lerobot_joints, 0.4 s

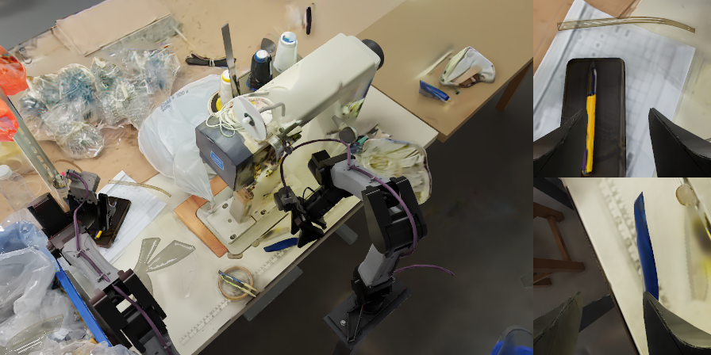R joints -17 88 51 -61 -50 -85, 230 -187 80, 13 76 -64, 91 -34 -22, 44. L joints 4 137 117 -23 50 34, 596 157 126, 53 -73 -43, -81 -59 1, 44. Camera -175 246 1255, 42 -35 -84, -63 -77 0
{"right_j1.pos": -16.7, "right_j2.pos": 88.4, "right_j3.pos": 50.8, "right_j4.pos": -61.1, "right_j5.pos": -49.9, "right_j6.pos": -84.6, "right_grip.pos": 50, "left_j1.pos": 4.4, "left_j2.pos": 137.0, "left_j3.pos": 117.2, "left_j4.pos": -23.2, "left_j5.pos": 50.4, "left_j6.pos": 34.4, "left_grip.pos": 51}

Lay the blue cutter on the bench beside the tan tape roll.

{"right_j1.pos": -20.7, "right_j2.pos": 79.6, "right_j3.pos": 52.1, "right_j4.pos": -71.7, "right_j5.pos": -49.8, "right_j6.pos": -91.2, "right_grip.pos": 50, "left_j1.pos": 4.4, "left_j2.pos": 137.0, "left_j3.pos": 117.2, "left_j4.pos": -23.2, "left_j5.pos": 50.4, "left_j6.pos": 34.4, "left_grip.pos": 51}
